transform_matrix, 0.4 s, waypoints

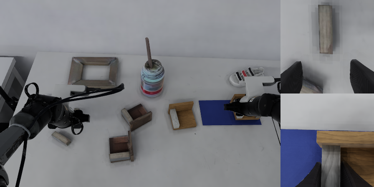R 444 -269 40, 50 5 -87, 8 -100 -1, 17. L 344 276 66, 32 2 -95, 5 -100 -1, 47. Camera -5 38 762, 56 3 -83, 6 -100 0
right matrix: 0.863 0.081 0.498 0.444 0.065 -0.997 0.051 -0.269 0.501 -0.011 -0.866 0.040; gripper: 0.017
left matrix: 0.946 0.051 0.321 0.344 0.046 -0.999 0.023 0.276 0.322 -0.007 -0.947 0.066; gripper: 0.047

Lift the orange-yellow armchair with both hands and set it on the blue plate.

right matrix: 0.872 0.074 0.484 0.441 0.056 -0.997 0.052 -0.271 0.487 -0.019 -0.873 0.027; gripper: 0.004
left matrix: 0.954 0.038 0.299 0.341 0.030 -0.999 0.031 0.278 0.300 -0.021 -0.954 0.061; gripper: 0.046
